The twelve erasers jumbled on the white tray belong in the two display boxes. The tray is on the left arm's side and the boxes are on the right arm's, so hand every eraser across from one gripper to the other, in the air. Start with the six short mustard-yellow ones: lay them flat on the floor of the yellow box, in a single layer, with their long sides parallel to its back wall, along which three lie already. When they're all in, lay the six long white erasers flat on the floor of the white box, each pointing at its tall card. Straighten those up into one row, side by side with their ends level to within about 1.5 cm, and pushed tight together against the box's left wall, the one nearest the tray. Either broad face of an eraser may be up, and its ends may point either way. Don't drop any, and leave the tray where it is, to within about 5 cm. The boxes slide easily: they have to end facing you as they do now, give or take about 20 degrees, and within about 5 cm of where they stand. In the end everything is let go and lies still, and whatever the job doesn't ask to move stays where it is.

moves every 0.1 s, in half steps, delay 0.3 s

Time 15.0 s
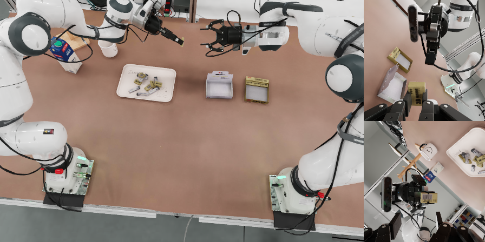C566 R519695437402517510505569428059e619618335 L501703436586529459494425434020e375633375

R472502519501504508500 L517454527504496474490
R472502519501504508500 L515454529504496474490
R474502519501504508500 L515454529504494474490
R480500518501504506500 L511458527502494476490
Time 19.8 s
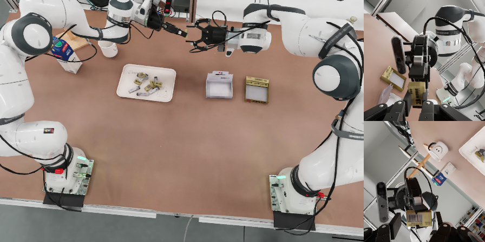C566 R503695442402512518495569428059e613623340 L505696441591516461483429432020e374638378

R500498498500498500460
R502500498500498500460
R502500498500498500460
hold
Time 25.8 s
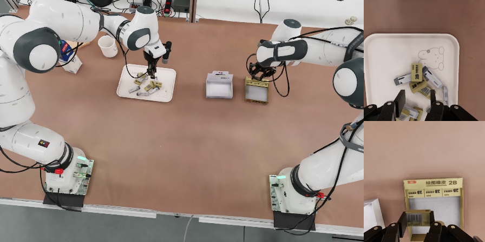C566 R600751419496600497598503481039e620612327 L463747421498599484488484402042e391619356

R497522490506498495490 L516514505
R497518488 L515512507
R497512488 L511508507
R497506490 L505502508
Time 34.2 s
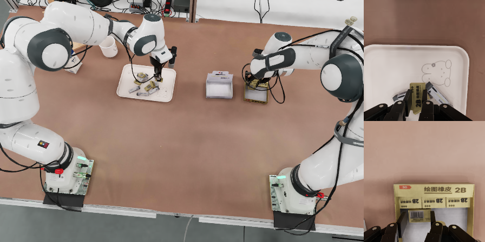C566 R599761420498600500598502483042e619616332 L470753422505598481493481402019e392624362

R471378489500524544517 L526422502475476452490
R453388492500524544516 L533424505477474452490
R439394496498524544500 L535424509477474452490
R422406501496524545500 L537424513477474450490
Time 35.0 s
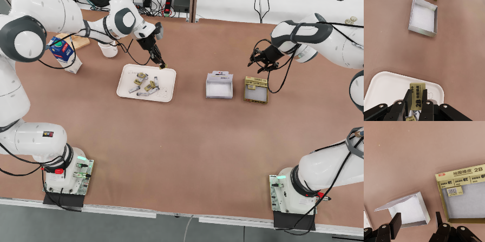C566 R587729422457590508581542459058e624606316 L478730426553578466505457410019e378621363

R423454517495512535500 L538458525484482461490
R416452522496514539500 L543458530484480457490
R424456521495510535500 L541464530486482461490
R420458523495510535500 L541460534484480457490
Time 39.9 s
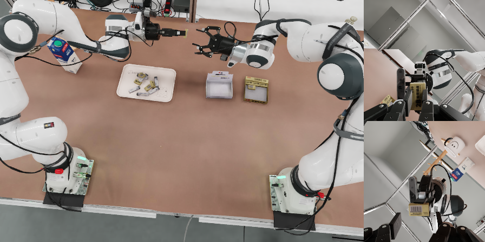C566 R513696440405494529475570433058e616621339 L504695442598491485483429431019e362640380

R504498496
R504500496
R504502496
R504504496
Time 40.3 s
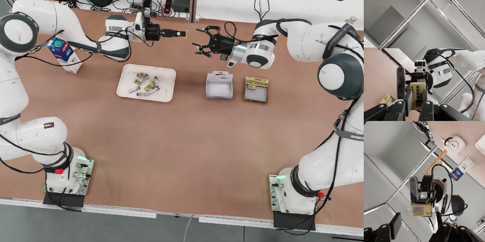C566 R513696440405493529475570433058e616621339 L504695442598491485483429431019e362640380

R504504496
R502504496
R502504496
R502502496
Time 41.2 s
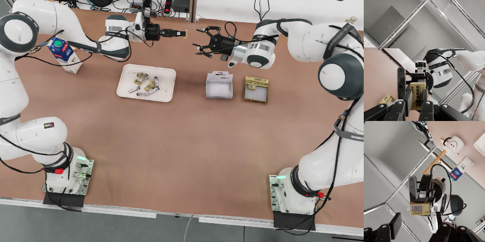C566 R513696439404494529475570433058e617621338 L504695442598491485483429432019e362640380

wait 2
R484498505500502496500
R473498509497504494500
R469496509497504494500
R461494512498504496500
R459492518
R462494522
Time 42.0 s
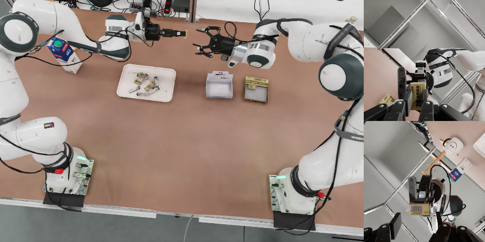C566 R512696438404496529477570433058e616620338 L504695442598491485483429432019e362640380

R464496525
R464498527498506502500
R465500529498506502500
R463502532496506502500
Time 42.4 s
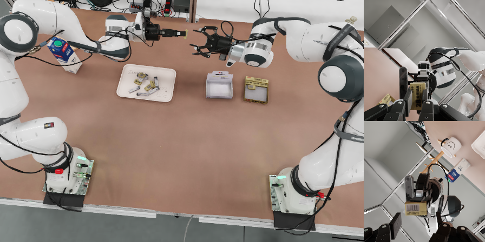C566 R509695438404498529478571433058e615620337 L504695442598491485483429432019e362640380

R469504531496506504500
R473506529496506504500
R476508528496504504500
R478510528496504504500
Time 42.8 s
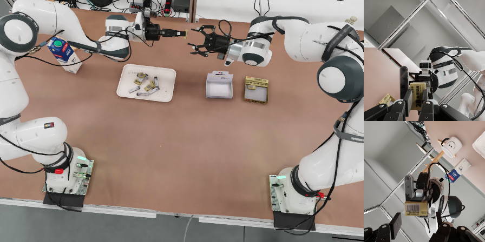C566 R506694438404498529479571433058e614620337 L504695442598491485483429432019e362640380

R478510528498504504500
R478510528498504504500
R480510526
R486506519
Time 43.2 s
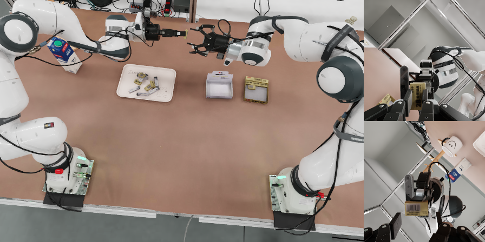C566 R506694439404498529478571433058e614621337 L504695442598491485483429432019e362640380

R491502513
R499498506
R502494500
R504494496
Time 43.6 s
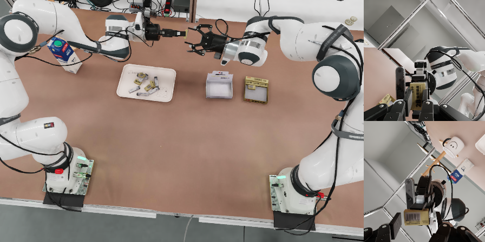C566 R503696442405497530476569432058e613623340 L504695442598491485483429432019e362640380

R503496494
R503496494
R503496494
R505496493
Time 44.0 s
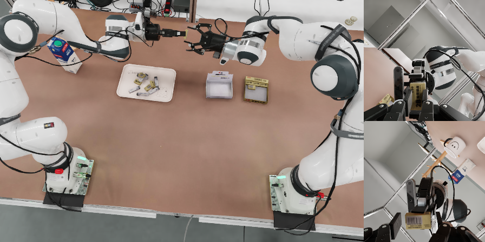C566 R503696443405496531476569432058e613624341 L504695442598491485483429432019e362640380

R505498493
R505498493
R505498493
R505498493
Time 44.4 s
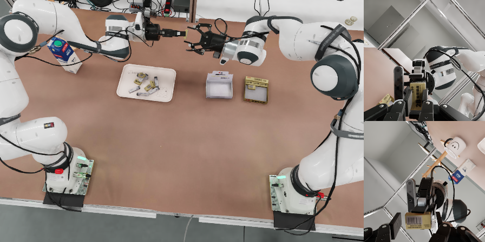C566 R503696443405496531476570433058e613624341 L504695442598491485483429432019e362640380

R505500493
R503500494
R504500496
hold
hold
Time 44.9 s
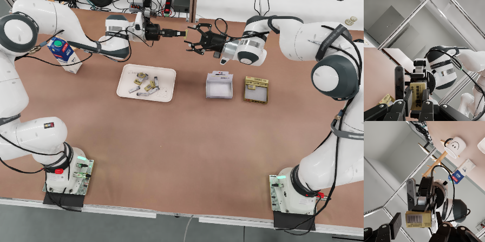C566 R503695442405497531476570433058e613623340 L504695442598491485483429432019e362640380

hold
hold
hold
hold
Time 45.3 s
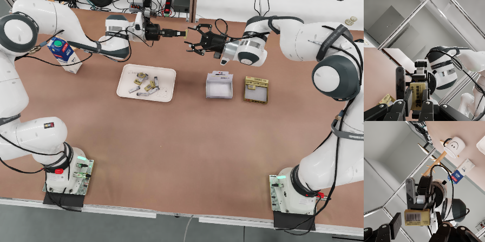C566 R504695442405497531476570433058e613623340 L504695442598491485483429432019e362640380

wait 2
R498500500500500500460
R498500500500500500460
R498500500500500500460
R498502500500500500460
R498502500500500500460
R498502500500500500461
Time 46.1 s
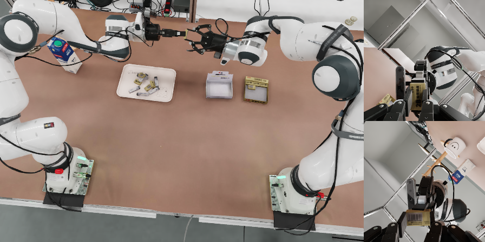C566 R504695442405497531476570433039e613623340 L504695442598491485483429432019e362640380

hold
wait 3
L500500502500500500517
L500500502500500500517
L500500502500500500517
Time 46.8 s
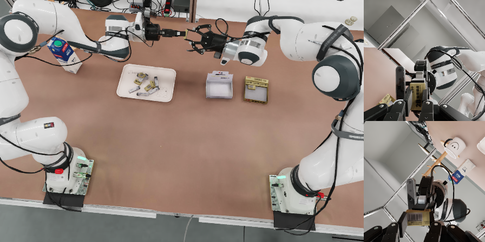C566 R504695442405497531476570433039e613623340 L504695442598491485483429432019e362640380

L500500502500500500509
hold
hold
hold
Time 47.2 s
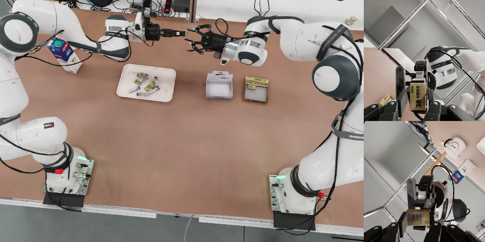C566 R504695442405497531476570433038e613623340 L504695442598491485483429432036e362640379

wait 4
R518502494 L482504502498500502500
R535502489500500496490 L464506505498500504500
R561506482499496484490 L444510505495504516522
R582506474499492472490 L428514501493508529522
R597508465499488462490 L419524489490512539521
R605506458498486456490 L414534480488514547509
R585502458497488464490 L431534472492512541500
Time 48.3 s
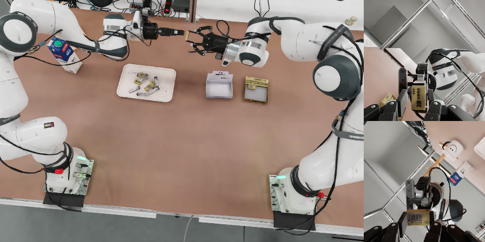C566 R508699441405502530480571433038e614621338 L499696445599494485486426434049e362637378

R582510456497488464490 L433544466492510543500
R582522454496486460490 L434554460492510545500
R571524459495486466490 L442552461494508539500
R577526463497486464490 L440558461494508541500
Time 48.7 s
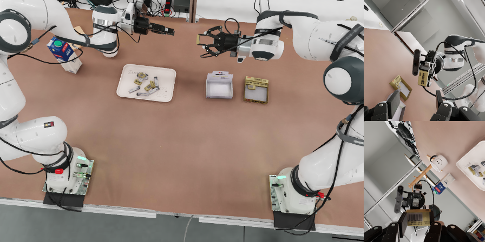C566 R520700439405518526495574433038e617616333 L490697446598510481496421439058e361631373

R583530460499486462490 L440564459492508545500
R573526465497488466490 L448558463494508539500
R577526465497486466490 L448560463494506543500
R583530460499484462490 L446564461494506547500
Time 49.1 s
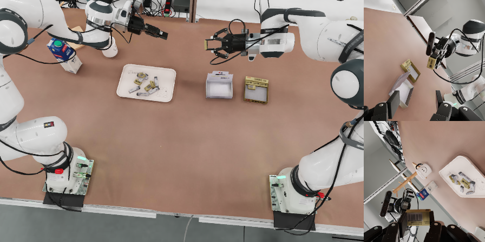C566 R530706434409536519515574434038e619613328 L481704443593529477511419443058e363625368

R571526465499488468490 L453558464496506541500
R577528465499488466490 L450562462498504542500
R583534462499486462490 L446568461500502546500
R573528465499488466490 L453562466502502540500
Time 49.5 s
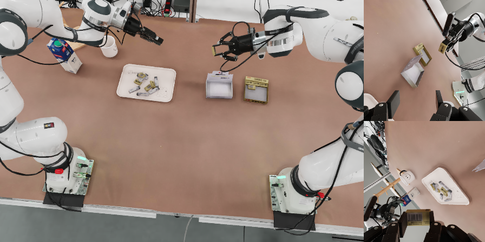C566 R540711431415551513532570437038e620611325 L475711440586545474525420446058e365621364

R577528467499486464490 L449566467502500544500
R583534462500484462490 L445570465504498548500
R573528467499488466490 L451562468504498542500
R577530467501488466490 L449564467506498544500
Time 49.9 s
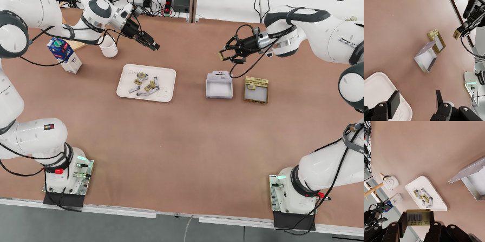C566 R550717427423564508548565441038e621610323 L469717437576558473539424447058e368618361

R583534464500484462490 L443568465506498548500
R573528467501488466490 L449562471508498541500
R577530467501486466490 L447562469510498541500
R583534464502484462490 L443566467510496545500
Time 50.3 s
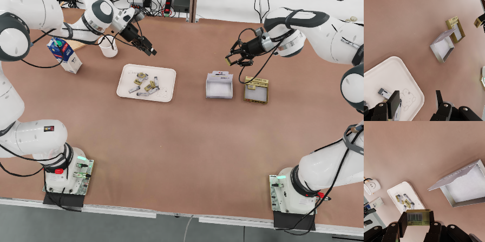C566 R559723424434575503563557447038e622609321 L463725434563573474555434448058e371616357

R573528467503488466490 L447558469510498539500
R577530467503486466490 L445560467512496541500
R581534464504484461490 L441564467514496543500
R573528467503488466490 L447556471513496537500
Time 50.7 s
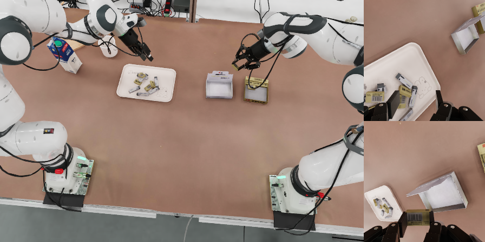C566 R569729421447585500575547454038e622609320 L457732431549584478568447449058e374614354

R575532467503486466490 L447558467516496539500
R579536465504484461490 L443560465518496541500
R571530469505488467490 L449552469515498535500
R573534467505486465490 L449552467517498535500
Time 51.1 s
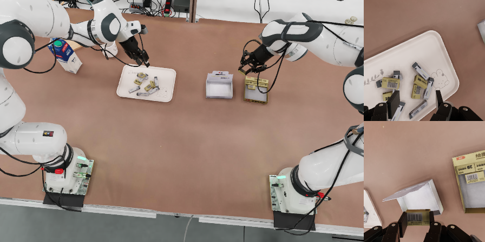C566 R579734418461592498586536463038e622608320 L450739429534593485578463450058e377612351

R577538467505484463490 L447554467517498537500
R569530469505488465490 L453546470517498531500
R562534474505488467490 L461542471514500525500
R552534477505490471490 L466534475512502521500
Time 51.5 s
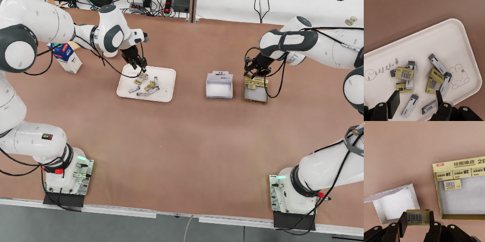C566 R588741415476597497593522472038e622608319 L443746426517598493586482452058e380611348

R548532479506490473490 L468530477512502519500
R543530484504492476490 L472526478510504517500
R533528489502496482490 L480520480507506511500
R524528496501498486490 L486514481505506508500
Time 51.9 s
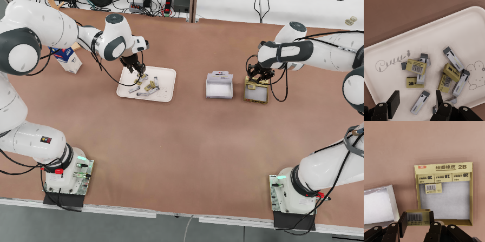C566 R595747412489599499597510480038e622608319 L439751425506600499589494454058e382611347

R520528498501498488490 L488510483505506506500
R518528502501500488490 L489510485505508506500
R518530502501500488490 L491510485504508504500
R516528503501500488490 L491510485502508504500
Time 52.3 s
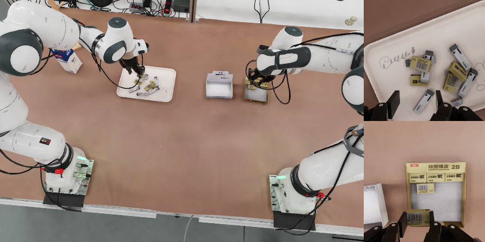C566 R597750411494600499598505483038e621608320 L438752424503600501589498455058e383611347

R516528503501500490490 L493508485502506504500
R516520503501502490490 L495506488
R516514503501502492490 L498502496
R516508503501502492490
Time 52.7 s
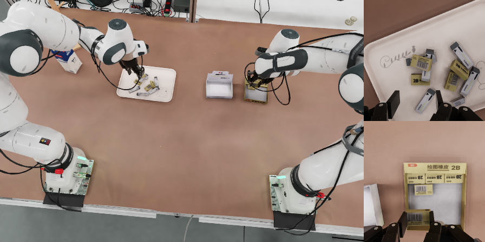C566 R597753410497600500599503485038e620609322 L437753423502600502588499453058e383611347

R516506503501502494490
R516506503501502494490
R516506503501502494490
R514506501501502494490
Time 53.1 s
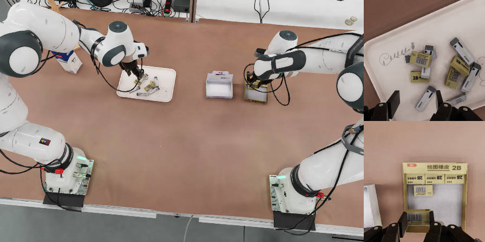C566 R597754411498600500599502485038e620610323 L437753422501600503588500452058e383611346

R508504499
R504502498
hold
hold
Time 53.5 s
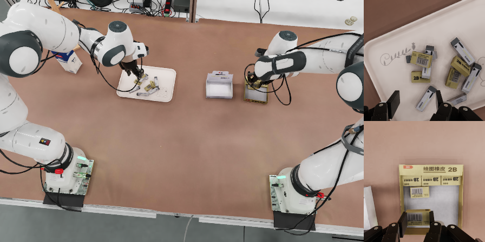C566 R599755411500600501599500484038e620610323 L436753422501600503588500452058e383611346

hold
hold
R496518498494502501490 L504498504498488498484
R492536497490502503490 L507498507498474498484
R492550497490502503490 L509494511498462498484
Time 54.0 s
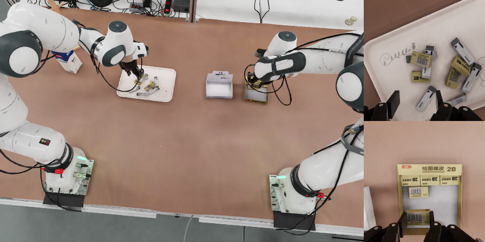C566 R599755411501600501599499484038e620610323 L436753422501600503588500452058e383611346

R490560501492502503490 L513494515498454498500
R487552509496502504490 L516494517498452498500
R483540514 L517494514496450498500
R481538516 L517496512494448499500
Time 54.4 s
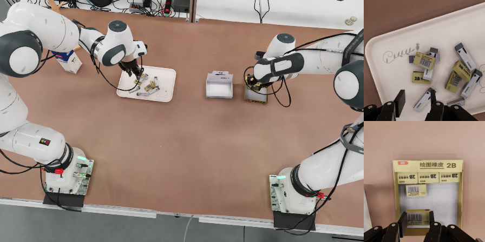C566 R600760409501600498599498484038e619612326 L437752423501600504594500467042e383611346

R481538516 L517498512494448497500
R481528514 L519500514492448497500
R483518514 L519502512492448497500
R483508512 L523504512491446495500
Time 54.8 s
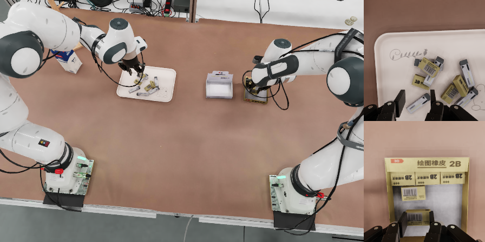C566 R600767409502600497599498484038e618614330 L438750425501600505600499492041e384611346

R483500514 L525508512491446495500
R483502512 L527510512489446495500
R483502512 L527512514489446495500
R487502509 L528514516489446493500
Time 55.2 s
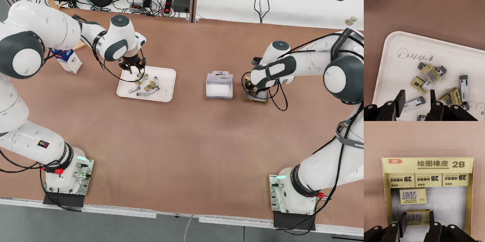C566 R600769409502600497599498484038e618616332 L439748427501600506598498519041e385611345

R492502505 L528516516489446493500
L528520516489446495500
L527520514489446495500
R504500496 L529524513489448495500
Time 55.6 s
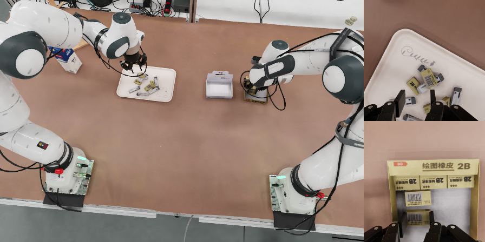C566 R597769411500600498598500482038e617616333 L440747429501600506590496544041e386611346

R504500496 L527526512489450495500
R504500496 L525544510489462495500
R504500498 L523558510489474495500
R502500498 L521556506491484495500
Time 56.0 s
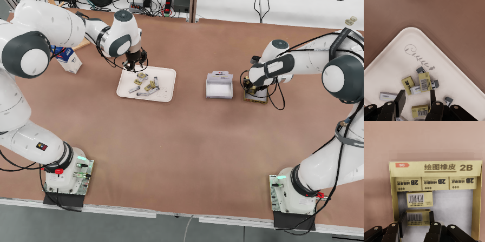C566 R597769411499600497598500483038e618617333 L442748431501600506577495564041e388613348

L521558508491490495500
L523554508493494495500
L523550508493494495500
L523546508495496494500
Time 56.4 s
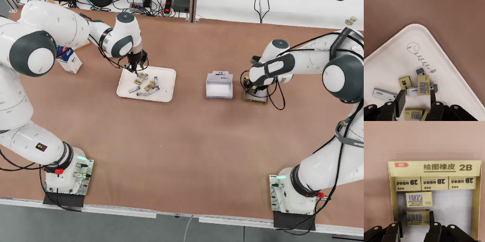C566 R597769411499600497599500483038e618617333 L442753432501600504568496573041e390615351

L521542506496496496500
L518540504496496496500
L516538505496496496500
L516538505496496496500
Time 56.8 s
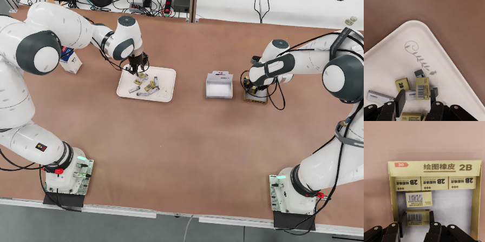C566 R597769411499600497599500483038e618617333 L443758432501600504568496574041e391617353

L514536505496496496500
L514530505496498496500
L515526507496498496500
L515522507
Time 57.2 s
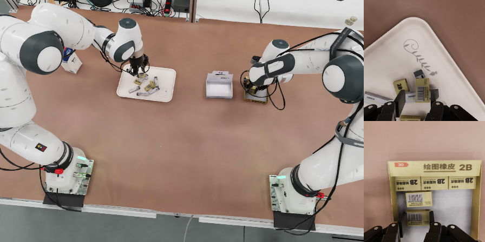C566 R597769410499600497599500483038e618617333 L443760431501600504567497574041e392618354

L515520507
L515520507
L515520507
L514518505
L510514503
L506508503
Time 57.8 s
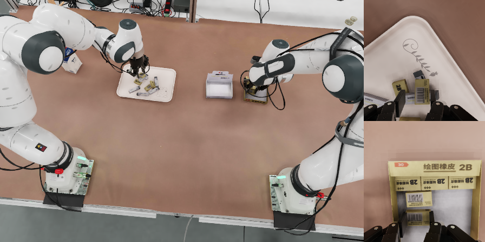C566 R597769410499600497599500483038e618617333 L443761432501600503567497574041e393619355

hold
L500496500
L498494498
L498494496
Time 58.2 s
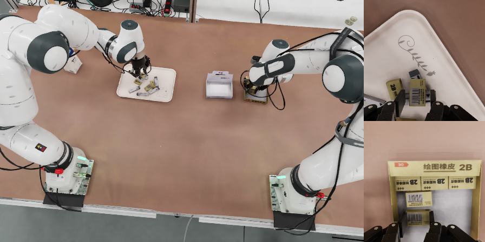C566 R597769410499600497599500483038e618617333 L445764432502600502566497575041e394621357

L498494496
L498496496
L498496496
L498496496
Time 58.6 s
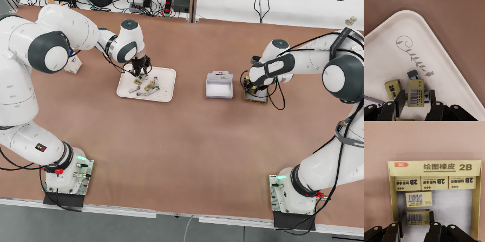C566 R597769410499600497599500483038e618617333 L445764433503600502567497575041e394621357

L498496496
L498496496
R503500508 L498496496500500500460
R503500516 L498496496500500500460
R503500516 L498496496500500500460
R503500516 L498496496500500500475
R503500516 L495496494500500500479
R503500516 L495498494500500500480
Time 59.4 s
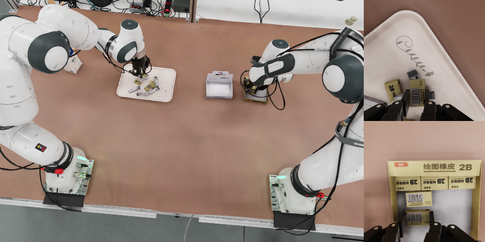C566 R598769410499600496599500483038e618617333 L445764433503600502567497575021e394621357

R501500514500500500514 L495498494500500500480
R501500510 L497498494
R501500506 L498500496
R500500502500498500496
